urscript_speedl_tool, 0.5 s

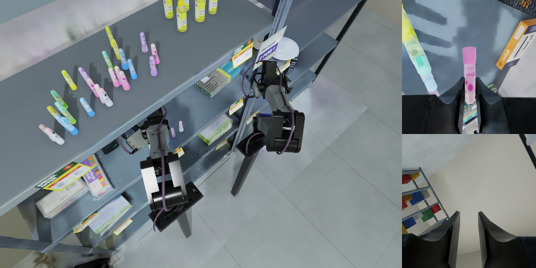R 393 845 720, 58 63 52, -20 -51 84, 24. L -184 873 527, -34 84 41, -61 -54 58, 14. Camera 967, 0 87 49, 100 0 0

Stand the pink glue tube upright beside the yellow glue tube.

speedl(in_tool([0.000, 0.000, 0.000, 0.00, 0.00, 0.00]), a=5) # right
rq_move(185) # right
speedl(in_tool([0.105, 0.004, -0.019, 0.16, -0.18, -0.52]), a=5) # left
rq_move(255) # left
